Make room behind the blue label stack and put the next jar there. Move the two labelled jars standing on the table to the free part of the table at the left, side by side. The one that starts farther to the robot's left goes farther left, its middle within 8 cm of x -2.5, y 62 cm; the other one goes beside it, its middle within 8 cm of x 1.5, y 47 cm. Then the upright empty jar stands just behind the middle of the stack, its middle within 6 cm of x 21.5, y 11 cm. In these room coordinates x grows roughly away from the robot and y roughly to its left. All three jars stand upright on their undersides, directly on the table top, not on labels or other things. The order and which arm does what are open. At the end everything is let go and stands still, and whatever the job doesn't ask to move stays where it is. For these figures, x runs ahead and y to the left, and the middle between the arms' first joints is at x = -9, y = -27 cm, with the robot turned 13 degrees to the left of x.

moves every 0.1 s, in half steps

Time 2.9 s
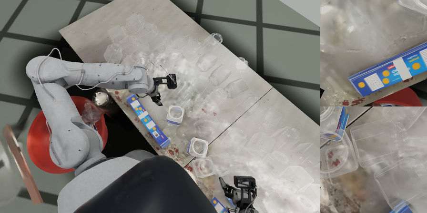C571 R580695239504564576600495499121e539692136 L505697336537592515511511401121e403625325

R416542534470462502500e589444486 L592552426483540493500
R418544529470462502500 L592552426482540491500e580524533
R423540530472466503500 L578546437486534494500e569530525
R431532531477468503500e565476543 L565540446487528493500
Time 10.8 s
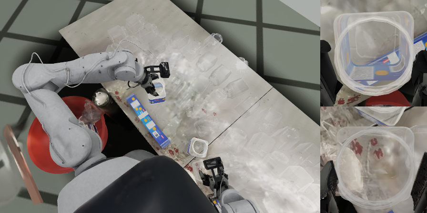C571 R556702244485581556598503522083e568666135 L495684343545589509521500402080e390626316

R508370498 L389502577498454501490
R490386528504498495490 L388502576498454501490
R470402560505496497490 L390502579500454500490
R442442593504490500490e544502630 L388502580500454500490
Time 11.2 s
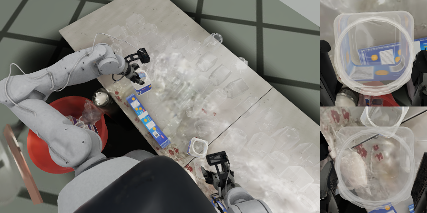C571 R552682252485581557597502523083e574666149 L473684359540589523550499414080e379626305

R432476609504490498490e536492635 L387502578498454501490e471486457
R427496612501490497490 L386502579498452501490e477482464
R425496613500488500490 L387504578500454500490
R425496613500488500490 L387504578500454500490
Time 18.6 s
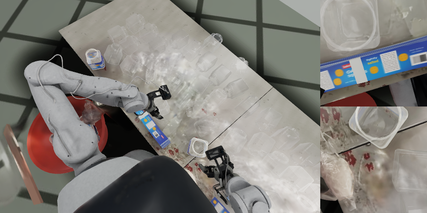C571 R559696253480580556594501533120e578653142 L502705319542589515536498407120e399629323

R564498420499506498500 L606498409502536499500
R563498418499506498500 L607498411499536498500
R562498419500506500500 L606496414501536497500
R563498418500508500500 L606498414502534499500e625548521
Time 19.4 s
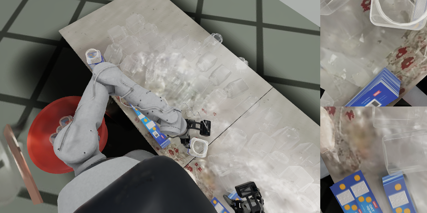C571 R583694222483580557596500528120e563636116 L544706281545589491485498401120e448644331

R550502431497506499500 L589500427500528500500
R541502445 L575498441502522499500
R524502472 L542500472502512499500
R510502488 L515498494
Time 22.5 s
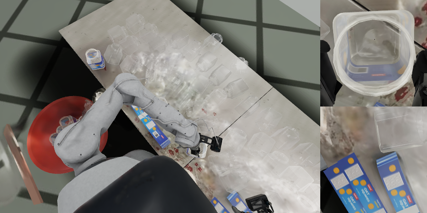C571 R589695213484581557597501526120e559632112 L555718269542590485472497404081e464650324

L509384504
L509370504
L509364504
L507364505
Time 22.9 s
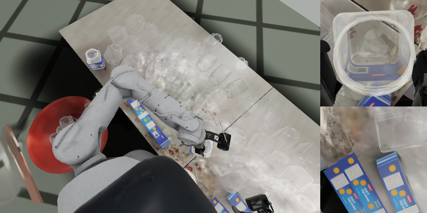C571 R589695213484581557597501526120e559632112 L555694269541590485472497404081e464641327

L476386532502492495490
L447408559502484495490
L418452581502476499490
L408478588503474496490
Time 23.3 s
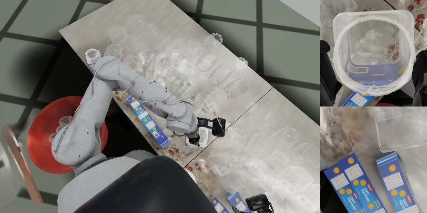C571 R589695213484581557597501526120e559632112 L543680282544589491484498401081e450633332

L396496592502474499490
L397500589500474500490
L397498589500472500490
L398498591502472499490e353474472
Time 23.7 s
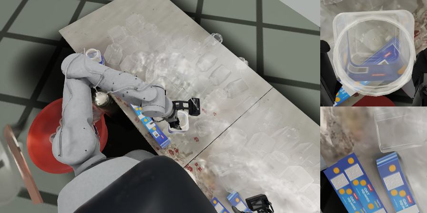C571 R589695213484581557597501526120e559632112 L522680300545589500503498400081e422631331

L398498591502472499490
L396500592502472499490
L397498593502472499490
L395500592500472500490
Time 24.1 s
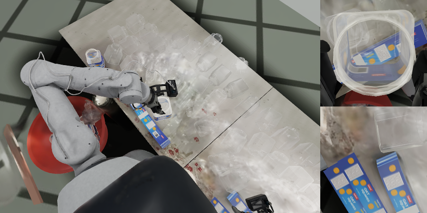C571 R589695213484581557597501526120e559632112 L502679318545589508522498402081e395625320

L395498592500472500490
L393500593501470502490
L396500594502470499490
L394500595502470499490
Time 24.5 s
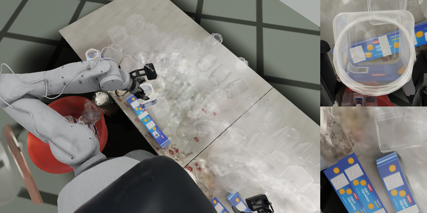C571 R589695213484581557597501526120e559632112 L481679337542589517540499408081e378619303

L391502594500470500490e460468431
L393500593500470500490e472470442
L391500594501470502490
L394500595500470500490
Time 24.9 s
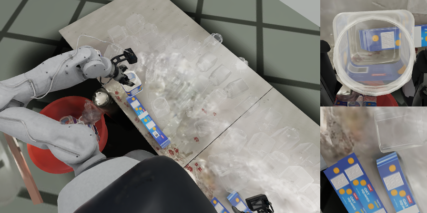C571 R589695213484581557597501526120e559632112 L460679355538589525557499418081e373615292

L393500593500470500490
L391500594500470500490
L391500594500472500490
L390500593500472500490
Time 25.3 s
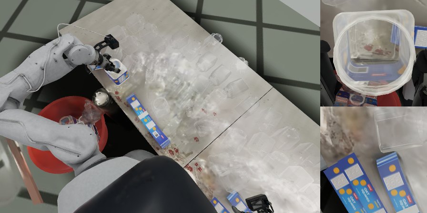C571 R589695213484581557597501526120e559632112 L439679374533589532572499430081e372614290

L392502592500470500490
L394504591500470500490
L412538574500476500490e514496527
L431570558500482500490e516498530
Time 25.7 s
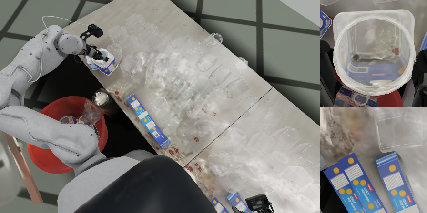C571 R589695213484581557597501526120e559632112 L420683391527588538583498444081e374614294

L462604526496492502490
L482616509
L495622496
L494622496
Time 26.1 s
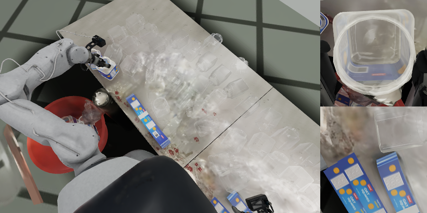C571 R589695213484581557597501526120e559632112 L417706393527589538584498446080e377617300

L494602496
L494580496
L493552499
L495536498
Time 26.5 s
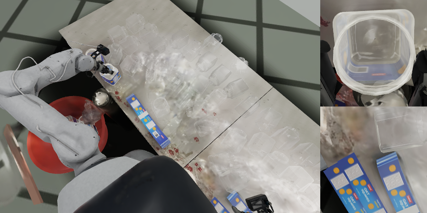C571 R589695213484581557597501526120e559632112 L417720393526589537584498446080e380619306

L496516502
L496506502
L497504499
L496504497
L496504497
L496504497
L496504497
L496504497
L496504497
L496504497
L496504497
L496504497
L496504497
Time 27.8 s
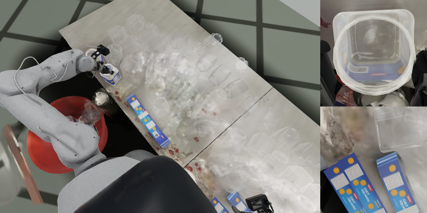C571 R589695213484581557597501526120e559632112 L417721393526589538584498446080e381620306

L496504497501500502540
L496504497501500502540
L496480497500500500534
L498454501500500500514
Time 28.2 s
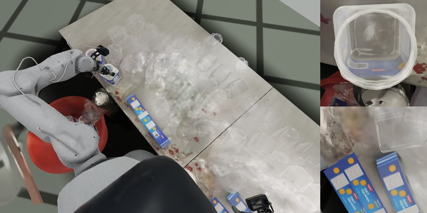C571 R589695213484581557597501526120e559632112 L416719392525590537585498447119e380619305

L503426505
L508414507
L506418508
L507432505
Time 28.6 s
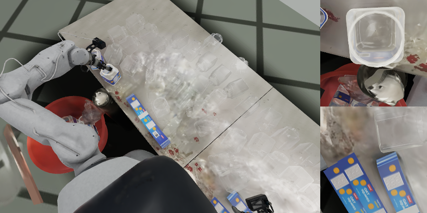C571 R589695213484581557597501526120e559632112 L416705392525590537585499447120e377616300

L506462504
L505484504
L504496503
L504496503
L504496503
L504496503
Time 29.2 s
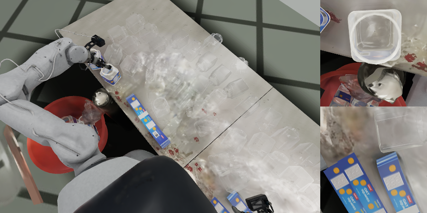C571 R589695213484581557597501526120e559632112 L416702393525589537584499446120e376616299

L501496502
hold
hold
hold
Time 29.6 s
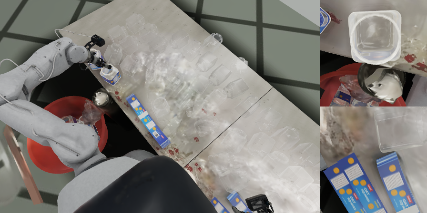C571 R589695213484581557597501526120e559632112 L416702393525589537584498446120e376616299

hold
hold
hold
hold
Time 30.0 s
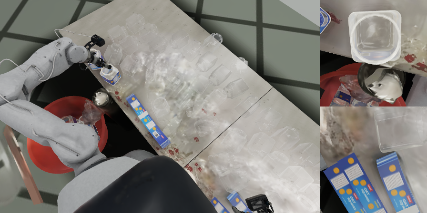C571 R589695213484581557597501526120e559632112 L416702393525589538584498446120e376616299

hold
hold
hold
hold
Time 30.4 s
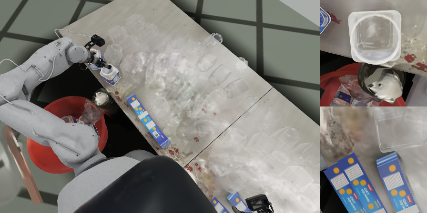C571 R589695213484581557597501526120e559632112 L416701393525589538584498446120e376616299

hold
hold
hold
hold
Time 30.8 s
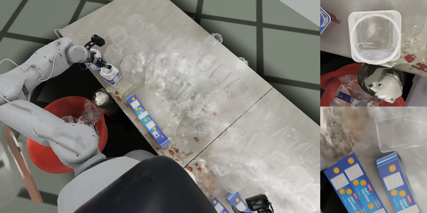C571 R589695213484581557597501526120e559632112 L416701393525589538584498446120e376616299

done
